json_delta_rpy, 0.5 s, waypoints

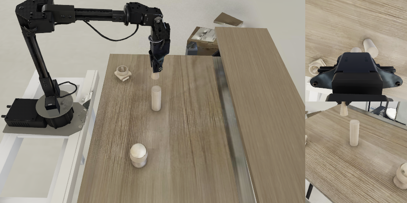R 301 91 149, -2 0 -100, 29 -96 0, 19. Camera 319 -478 645, -3 65 -76, 100 4 0

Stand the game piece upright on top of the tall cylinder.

{"arm": {"position": {"x": 6.3, "y": -37.8, "z": 0.4}, "rotation": {"roll": 0.6, "pitch": -0.7, "yaw": -7.9}, "grip": 0.15}}
